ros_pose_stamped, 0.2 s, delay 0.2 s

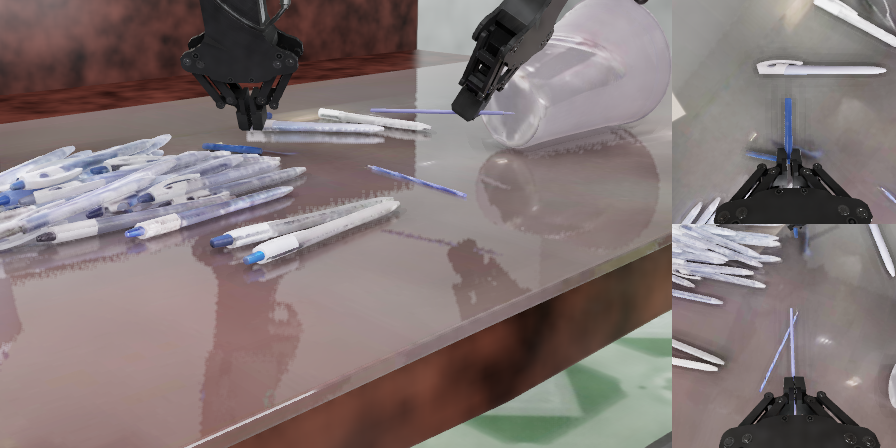R 284 41 53, 47 22 -85, 40 -92 -1, 1. L 462 97 26, 26 -31 -92, -76 -65 0, 4. Camera -132 496 160, 74 -60 -30, -63 -77 -1
right_pose: {position: {x: 0.2840, y: 0.0408, z: 0.0526}, orientation: {x: -0.943, y: -0.194, z: -0.263, w: 0.060}}
right_gripper: {position: 0.0011}
left_pose: {position: {x: 0.4621, y: 0.0974, z: 0.0264}, orientation: {x: 0.889, y: -0.410, z: 0.187, w: 0.086}}
left_gripper: {position: 0.0036}

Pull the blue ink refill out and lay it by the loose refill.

right_pose: {position: {x: 0.2914, y: 0.0352, z: 0.0210}, orientation: {x: -0.954, y: -0.131, z: -0.266, w: 0.036}}
right_gripper: {position: 0.0000}
left_pose: {position: {x: 0.4626, y: 0.0959, z: 0.0182}, orientation: {x: 0.888, y: -0.410, z: 0.188, w: 0.087}}
left_gripper: {position: 0.0000}
